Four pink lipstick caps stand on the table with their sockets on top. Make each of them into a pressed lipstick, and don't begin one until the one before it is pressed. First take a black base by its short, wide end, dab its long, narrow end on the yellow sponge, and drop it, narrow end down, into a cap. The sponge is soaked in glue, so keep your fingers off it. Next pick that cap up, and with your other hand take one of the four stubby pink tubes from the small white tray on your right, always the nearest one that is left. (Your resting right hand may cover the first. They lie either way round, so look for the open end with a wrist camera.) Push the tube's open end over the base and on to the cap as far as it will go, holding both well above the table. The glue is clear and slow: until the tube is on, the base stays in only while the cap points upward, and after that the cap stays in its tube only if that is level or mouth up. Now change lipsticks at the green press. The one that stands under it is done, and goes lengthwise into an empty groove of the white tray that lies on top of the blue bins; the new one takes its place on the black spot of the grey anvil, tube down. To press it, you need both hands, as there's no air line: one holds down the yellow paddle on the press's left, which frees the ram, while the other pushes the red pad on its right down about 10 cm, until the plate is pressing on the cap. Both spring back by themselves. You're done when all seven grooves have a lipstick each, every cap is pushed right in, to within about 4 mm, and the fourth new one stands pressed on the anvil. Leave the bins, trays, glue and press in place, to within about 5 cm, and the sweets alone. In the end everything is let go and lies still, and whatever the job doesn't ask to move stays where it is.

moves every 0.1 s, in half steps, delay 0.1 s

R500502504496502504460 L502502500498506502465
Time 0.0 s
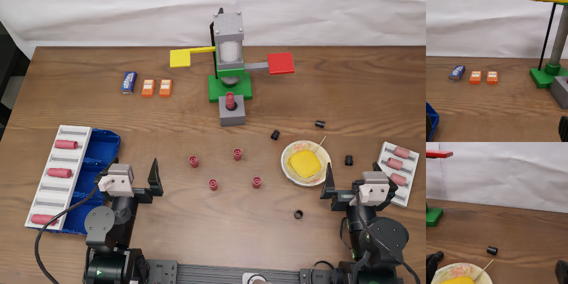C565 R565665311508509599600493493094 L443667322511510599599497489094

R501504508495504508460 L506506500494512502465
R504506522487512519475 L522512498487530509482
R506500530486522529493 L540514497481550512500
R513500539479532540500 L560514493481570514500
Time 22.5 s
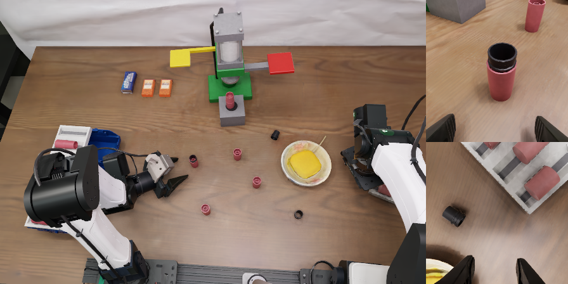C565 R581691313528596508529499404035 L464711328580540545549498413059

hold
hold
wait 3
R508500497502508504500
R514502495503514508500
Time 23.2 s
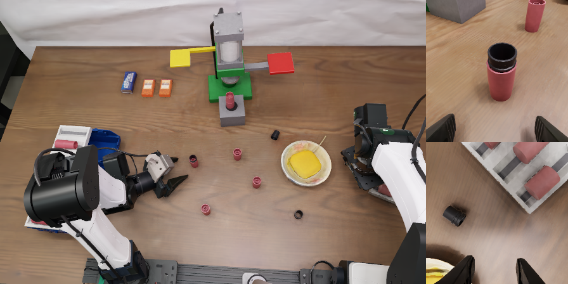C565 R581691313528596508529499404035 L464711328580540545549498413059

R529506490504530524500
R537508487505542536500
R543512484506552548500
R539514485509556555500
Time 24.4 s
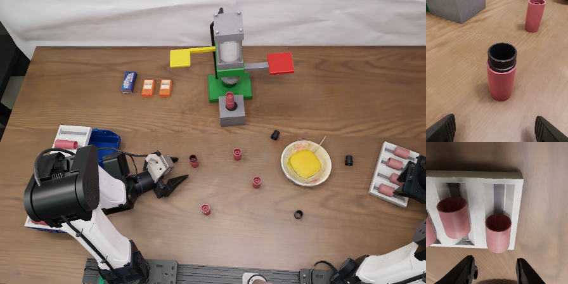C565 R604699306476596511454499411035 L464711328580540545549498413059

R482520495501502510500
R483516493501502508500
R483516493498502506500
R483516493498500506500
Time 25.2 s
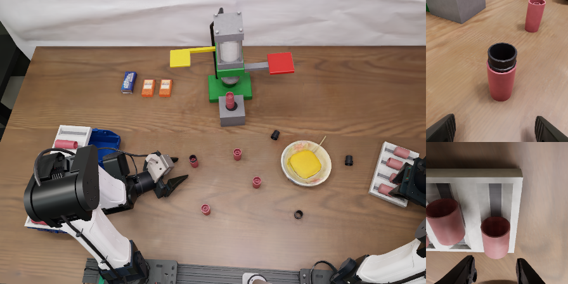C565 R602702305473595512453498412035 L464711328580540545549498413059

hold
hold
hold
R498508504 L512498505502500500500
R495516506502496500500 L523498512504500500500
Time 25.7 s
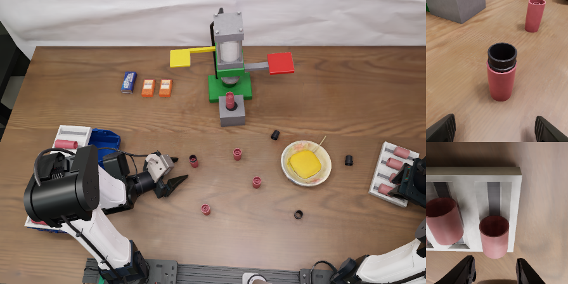C565 R602702306472595513453498412035 L464711329580539545549499413059

R494524504 L536500519502498500500
R494526502 L546506518498498500500
R496526502 L539512515492494501500
R494526502 L529516512490492499500
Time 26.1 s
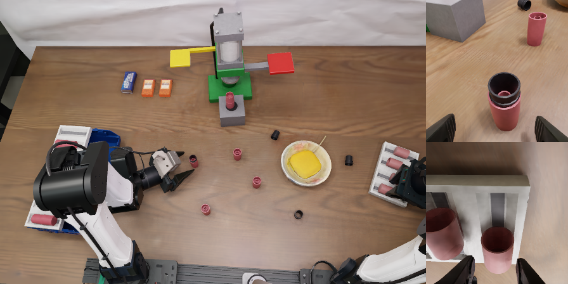C565 R602706306472595513453499412035 L469709332581536546547506412059

R494522500 L515522507488492501500
R494518500 L506526500486494501500
R494510500 L502522500488494501500
R496504502 L502516500492496501500
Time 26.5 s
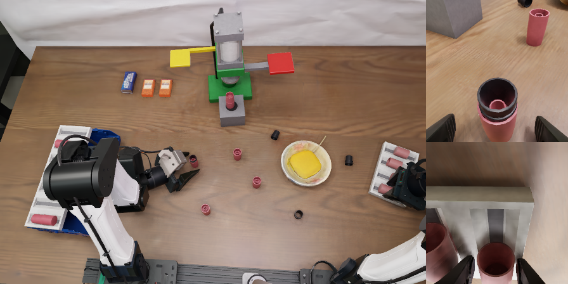C565 R602709306472595513453499412035 L472712332581538545549501413059

R496504502 L502512500494496500500
R496504502 L502506502
R496504502 L502504502
R496504502 L502504502
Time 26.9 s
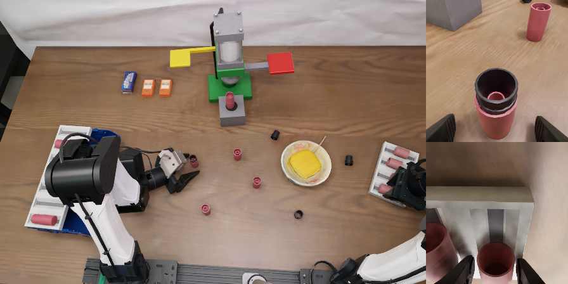C565 R602709306472595513453499412035 L472713332581539545549499413059

R496504502 L502504502
R496504502 L502504502
R496504502
R496504502
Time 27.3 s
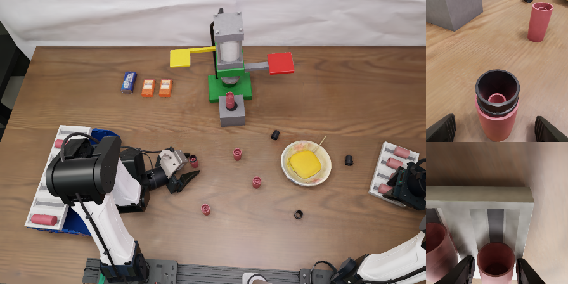C565 R602709306472595513453499412035 L472713332580539545550499413059

R496504502
R496504502
R496504502
R496504502
R496504502
R496504502498498500484 L500502500500500502460
R496504502498498500484 L500502500500500502460
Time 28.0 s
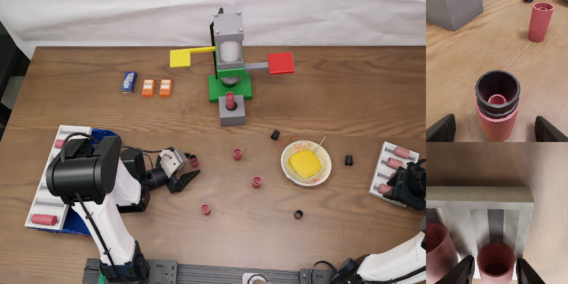C565 R602709306472595513453499412031 L472713332580539545550498413048

R496504502498498500492 L498502500500500502479
R496504500498498500495 L498500500500500502495
R496504500498498500495 L498500500500500502495
R496504500498498500495 L498500500500500502495
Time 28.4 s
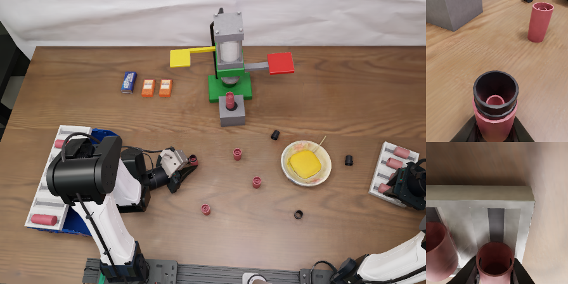C565 R602709306472595514453499412024 L472713332580539545550499413022

R498504500498498500505 L498500500500500500505
R498504500
R498504500
R498504500
R502492504502498496500 L498484506506500502500
R507478507507498491500 L497472512512500501500
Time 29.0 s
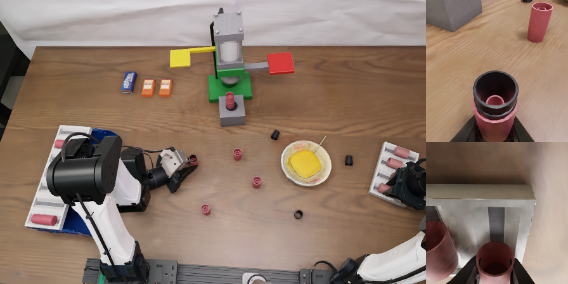C565 R602709306472595513453499412024 L472713332580539545549499413022

R511460513511498487500 L499452518520500500500
R515442517516498481500 L506434522528502498500
R499424516525492484500 L525422516536512495500
R483414511529488490500 L545422504540520495500
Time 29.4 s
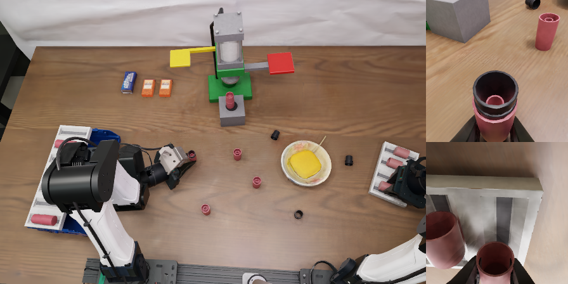C565 R602706308475595516454503411024 L472708336579537549550507414022

R432414503537472507500 L575426488544534492500
R390416499542458521500 L594426476550542492500
R355418496549446532500 L604430468550548492500
R341418499555440538500 L606438465548550492500
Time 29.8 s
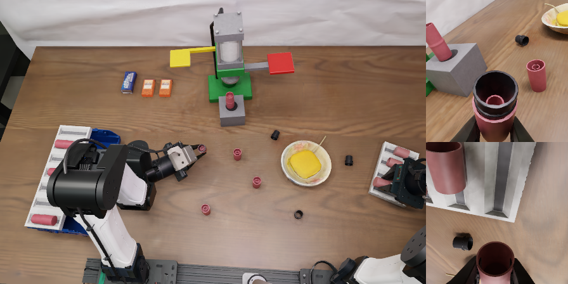C565 R591696307468591526465514407024 L483697336586523546538530413022

R335420499558438541500 L606442467548552492500
R331420498562436543500 L606442467548552494500
R331422496564436545500 L604442466550552494500
R331420494564438547500 L603440464554552492500
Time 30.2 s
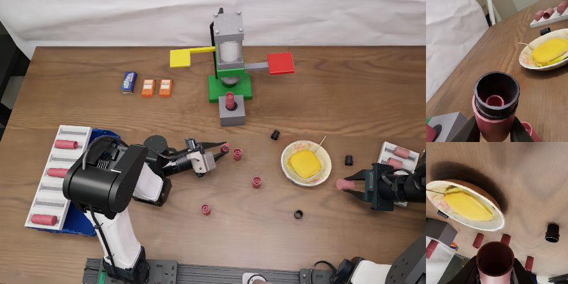C565 R565688305439574529491529405024 L499688333595511528518553417022

R331418492562440549500 L601442464554552492500
R333416489560442553500 L599446462552552494500
R339416489558446553500 L585450457548546494500
R344416485553448556500 L571454454544542492500
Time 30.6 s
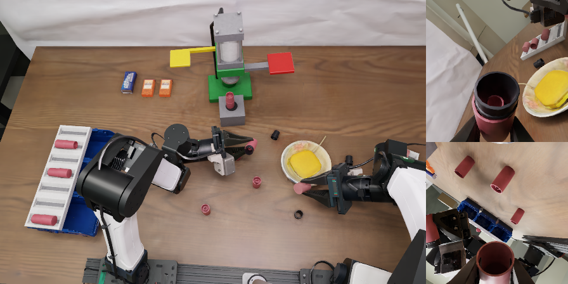C565 R537681304416551518515555418024 L516678330600503506502574433022

R368416485536458549500 L540468453528530496500
R392420485516468543500 L519476456516520497500
R433434491498484530500 L505482465508514497500
R465450495486494519500 L502480472506510498500
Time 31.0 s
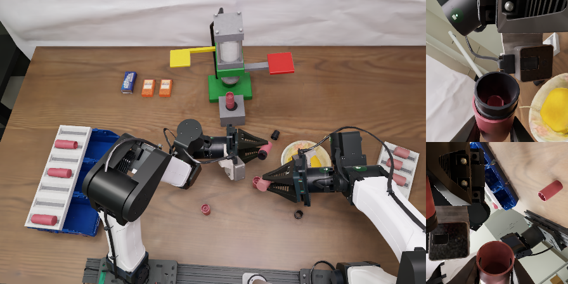C565 R515673305405529506520579442024 L523675326600502495496582443022

R488464495485500511500 L500482474506510498500
R496470494493500509500 L500484476504510498500
R498472496501498508500 L500486476504510498500
R500474496505498508500 L500486476502510498500
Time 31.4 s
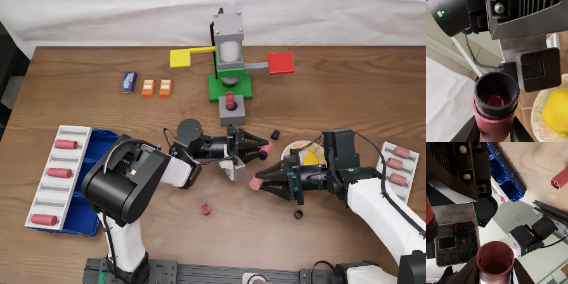C565 R512671305403526503517574435024 L523674325600502495495583444022

R500474496506498505500 L498488478502508498500
R500476496506498505500 L499492486
R500478496506498505500 L499496492
R500482498504498504500
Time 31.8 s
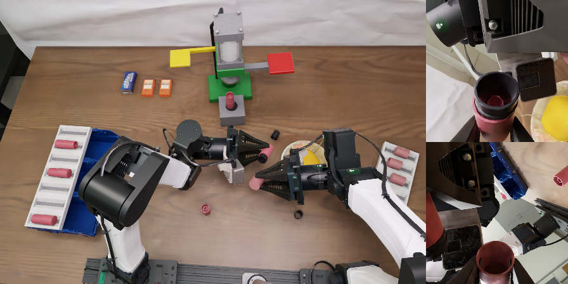C565 R512670305403524503516575436024 L523673323600501491494584446022

R500490500
R502494502
R502494504
R500494504
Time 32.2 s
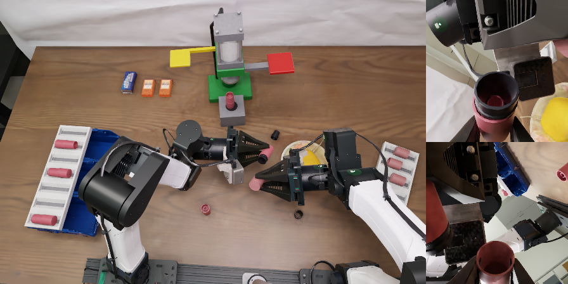C565 R512669304403523502516575435024 L523673322600501490494584445022

R500494506
R500496504
R500498504
hold
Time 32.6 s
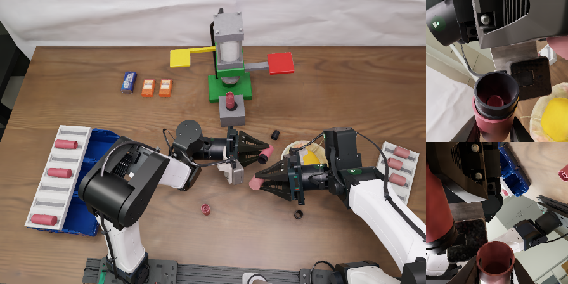C565 R512668304403523502516576437024 L523673322600501490494583445022

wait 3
R499494510
R495488518500498500500
R492484527500496498500
R492490529498494498500
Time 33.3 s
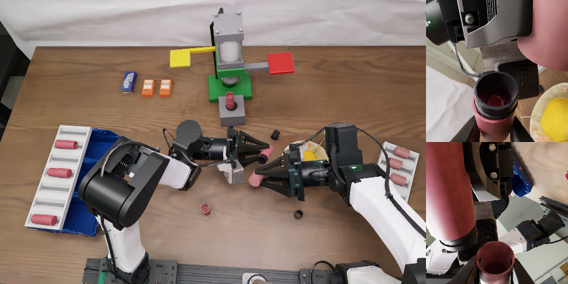C565 R512665306403522503516577438024 L523673322600501490494583445022

R498496526
R502500522500498500500
R505504516500502500500
R509508511
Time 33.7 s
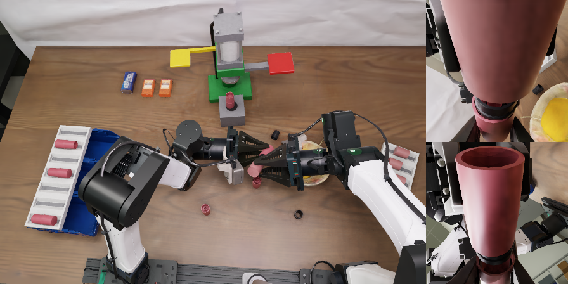C565 R511663310403523501518577439024 L523673322600501490494583445022

R509508509
R507508507
R504510504
R504510504
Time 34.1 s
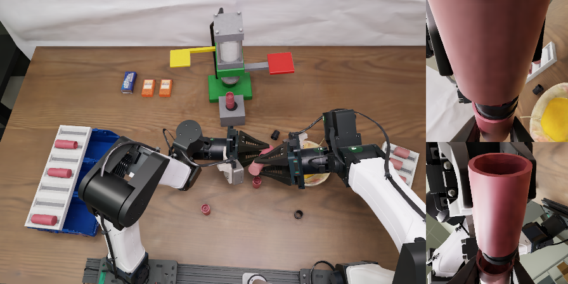C565 R512663311403524501518577439024 L523673322600501490494583445022

R504510504494502500500
R504510504494504500500
R502508502
R502508500
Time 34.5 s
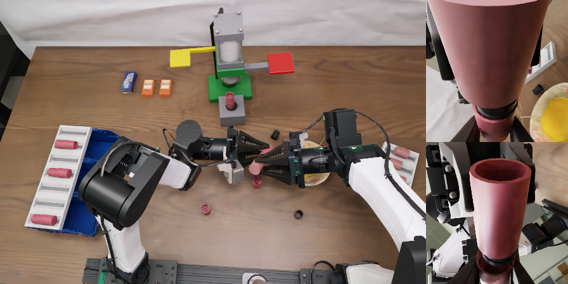C565 R512663312403523502518578440024 L523673322600501490494583445022

R502510496494502500500
R500510496
R500510494
R500506494
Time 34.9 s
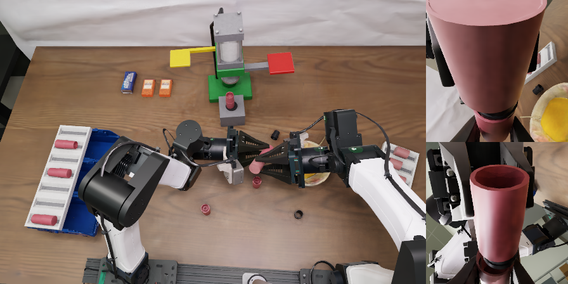C565 R512664312403523503517577438024 L523673322600501490494583445022

hold
hold
hold
hold
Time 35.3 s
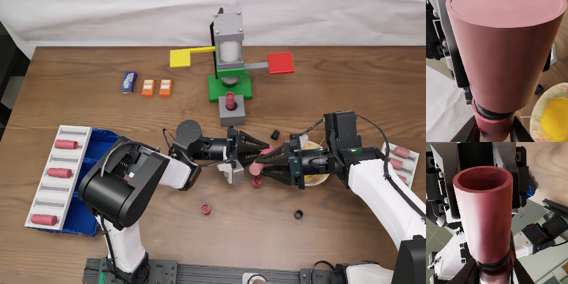C565 R512664311403523502517576437024 L523673322600501490494583445022

hold
R500498500 L498500498
R502498500 L498502496
L496500494
L495500492
L493496491
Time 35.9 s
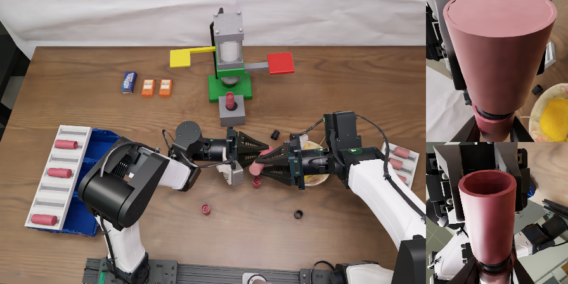C565 R512664311403523502517576437024 L522673321600501490494583445022

L493494491
R500496502 L493496493
R500496502 L496498496
R500498504
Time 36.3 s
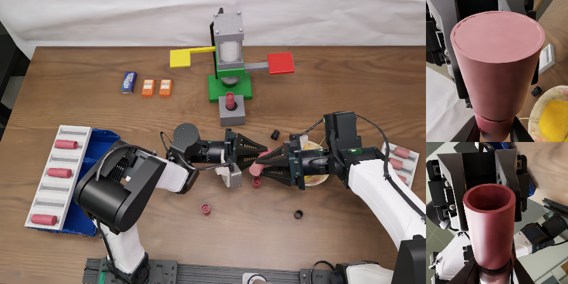C565 R512664311403523502517576437024 L521672320600501490494584445022

R500498504
R500498504
hold
hold
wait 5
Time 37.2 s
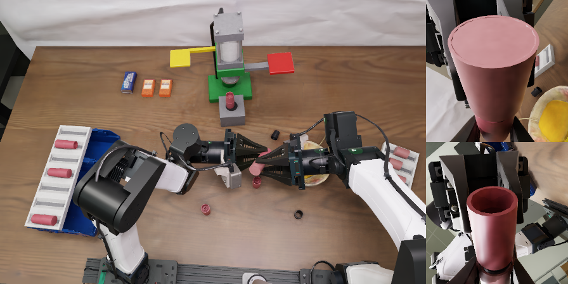C565 R513664311403523502516576438024 L521672320600501490494584445022

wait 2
R502502502 L498498498
R504502504 L496494496
R504502504 L491490491
R502502502 L489488487
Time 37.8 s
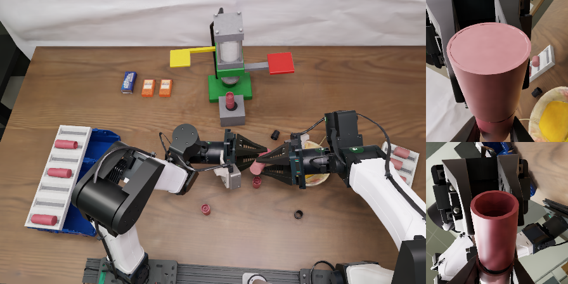C565 R513664312403523503516576437025 L521671319600501490494584446022

R500504500 L489488483
R500504502 L488490481
R500504502 L491494487
R500504500 L495498492
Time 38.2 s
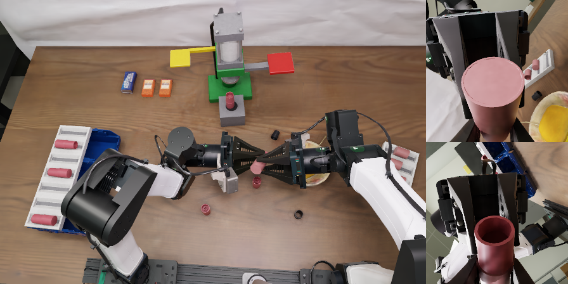C565 R513664312403523503517577438025 L519668316600500490494584446022

R500504500 L498502496
L498502496
L498502496
L500500496
L500500496
L500500496
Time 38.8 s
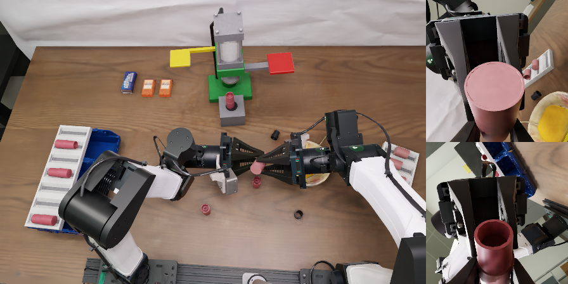C565 R513664312403523502517576438025 L519668316600501491494584445022

L500500496
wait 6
R500500500508502499500 L498496498510502499500
R500500500518502499500 L498494500520502498500
R500498498536504495500 L500488502540502497500
R502494498552504492500 L502480502556502495500
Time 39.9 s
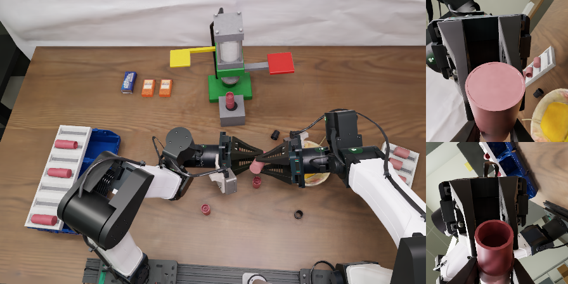C565 R513664312402521503516581443025 L518668317600501492495586449022

R502492498561506491500 L502474502570504494500
R502490500567506489500 L504474504576504494500
R504492500567506489500 L504474504580506494500
R504492502569506488500 L504474502582506493500
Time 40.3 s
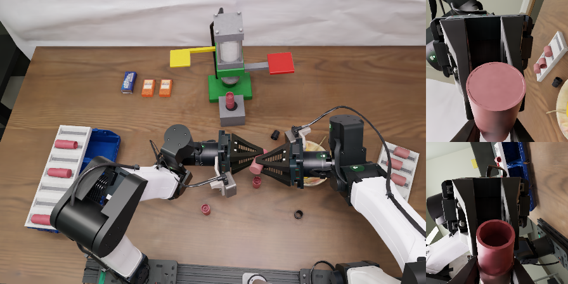C565 R513662312403520511517595472024 L518665317600501492497597477022

R502492502569506490500 L504474500582506493500
R502492502567508491500 L504474498580506494500
R504494502552508492500 L504480498564506495500
R504496502537508491500 L504484498550506496500
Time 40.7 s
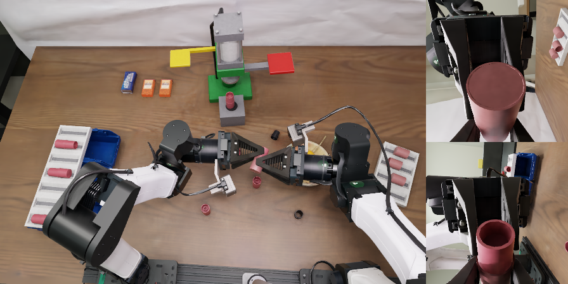C565 R513661312403517518519598508025 L518661318600502492499599514022

R504498504521508492500 L504490500532504497537
R504498506516508495500 L504492502520504498537
R502496502510506497500 L505492508512500497520
R502496496506502500500 L505492514508496497500
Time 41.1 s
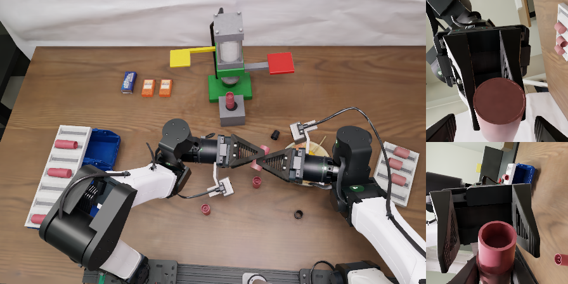C565 R513661313404518523522596518025 L518661316599502488501596528058

R499498492 L507492515506494498500
R499498490 L505494518506494498500
R499498492 L505494518504494498500
R500500494 L505494518504494498500
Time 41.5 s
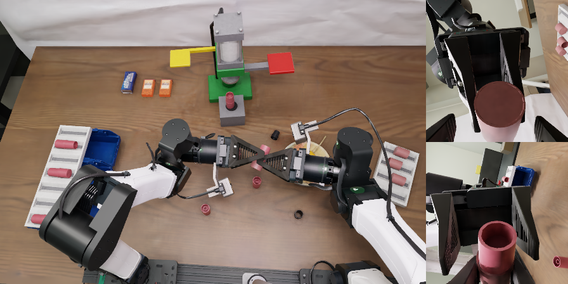C565 R513661313405518524522596519025 L518660316599502487502595530058

L505498514
L503502512
L487504511
L471506510
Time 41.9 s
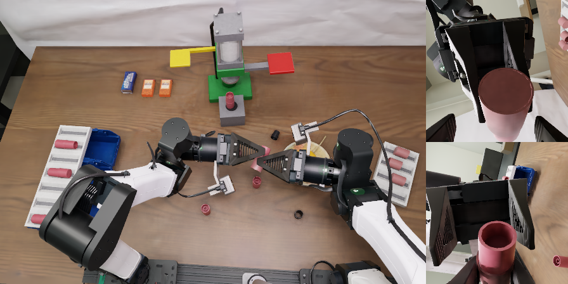C565 R513661313405518524522596519025 L518659317599501489502595532058

R500500502502500498500 L447510514490498501500
R500500504 L433516513480498502500
R505508518513498493500 L441534521454492500500
R511514531521498490500 L460550527428488500500
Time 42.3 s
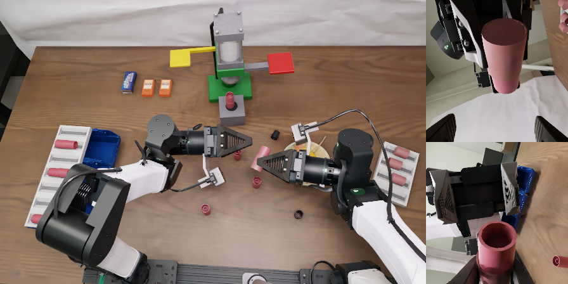C565 R513661312405518524523595520025 L511657324600498496503594534058

R518524553537496483500 L475566538405482498500
R520522569550492478500 L478566548397476494500
R522522574564490475500 L477562558395470490500
R522524576570488472500 L475562564395466488500
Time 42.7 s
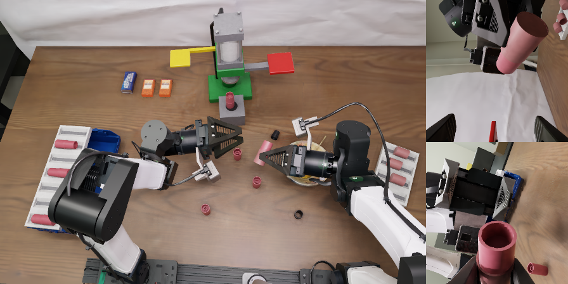C565 R516666319406522526531589533025 L507663330600496506504600500058

R522526576572486472500 L473562566397462486500
R522528578572486470500 L473562568400460482500
R522530578572488470500 L471564569402458478500
R524532578572488470500 L472568571404458476500
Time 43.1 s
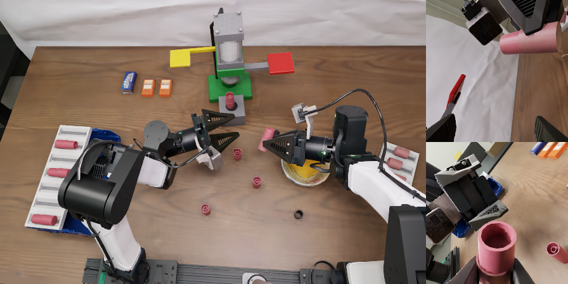C565 R519672330408526529539569561025 L504670341597497526514589457058

R525534580570488470500 L470566571406458474500
R527532582570490470500 L470564575407458471500
R525532582570490470500 L470560575411458467500
R527534582568490470500 L470558575413458467500
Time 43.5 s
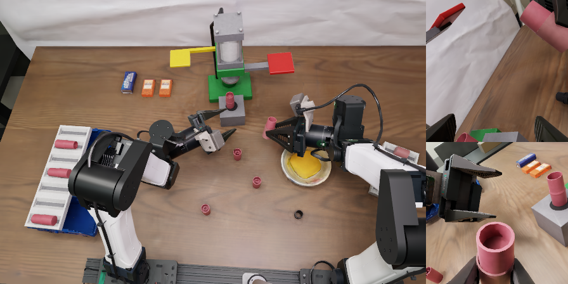C565 R523678341410529533543540581025 L501680351589504545534559427058

R524534572558490473500 L470560571415460467500
R521530564552492476500 L469556569417462467500
R514518547539494483500 L474546554433468471500
R511512533525496488500 L479536542446476474500
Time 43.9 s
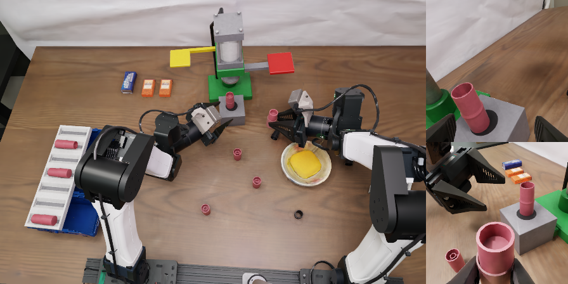C565 R526683351413531538542510590025 L497688362580515558555520419058

R508506523514498495500 L486524523466484483500
R506504520508498497500 L491518511479492490500
R505506516 L494514502488496495500
R503504516 L496514500490498497500
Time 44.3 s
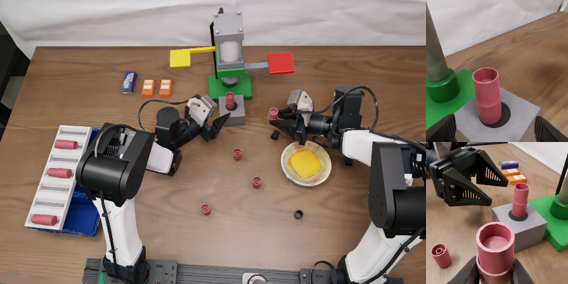C565 R526683352413530539541501591025 L496690366576518562563503422058

R503506514 L496512500492498499500
R503504510 L496512498494498498500
R502502504 L498510498
L498508498
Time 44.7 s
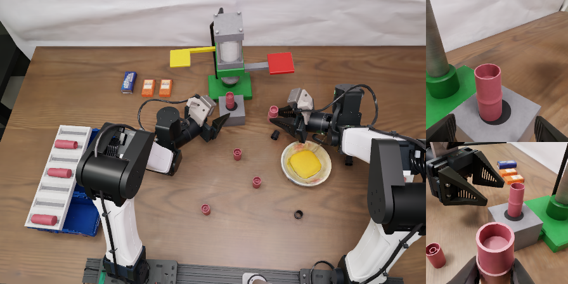C565 R527684354413530539541500591025 L495691367576519563564500423058

hold
hold
hold
hold
hold
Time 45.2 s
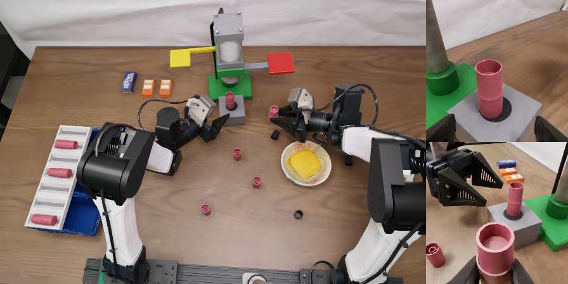C565 R527684354413531539541500591025 L495692367575520563564500423058

hold
hold
L513502509
L524502520500502500500
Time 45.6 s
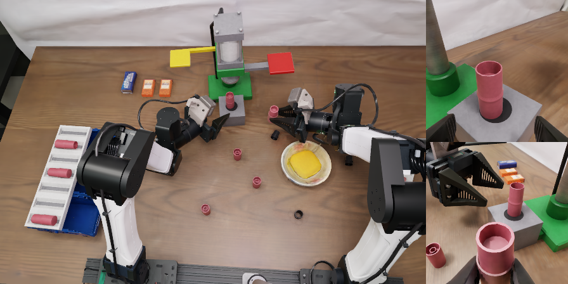C565 R527684354413530539541500591025 L495692367575520563564500423058

L537500539
L546498550
L543504537
L530510520
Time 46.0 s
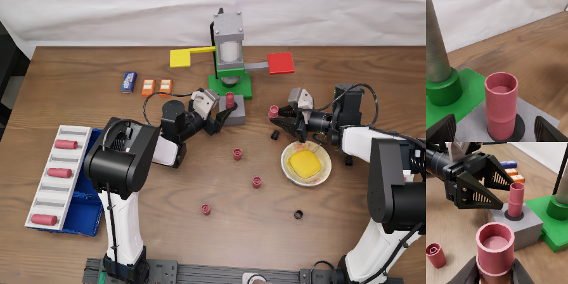C565 R527684354413530539541500591025 L499693373575519563564500423058

L519510507
L514502503
L516492503
L516490503
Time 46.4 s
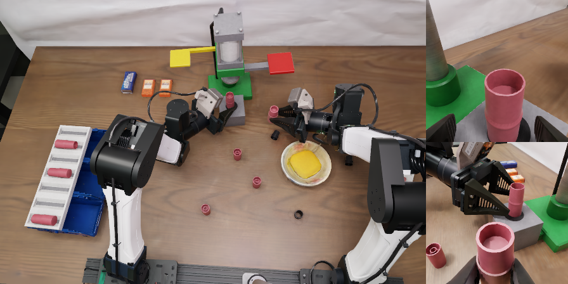C565 R527684354413530539541500591025 L500696374575521563565499424058

L516490503
L516492503
L512494501
L506498500
hold
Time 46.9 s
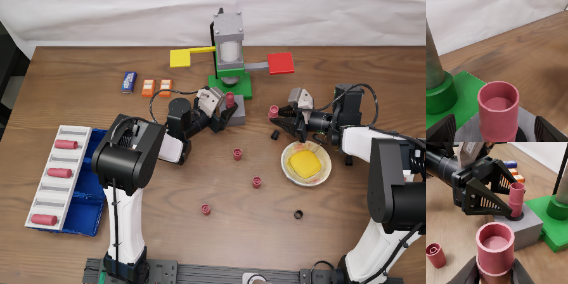C565 R527684354413530539541500591025 L501694375575520563564500423058

hold
hold
L500502500498500500460
L500502500498500500460
L500502500498500500481
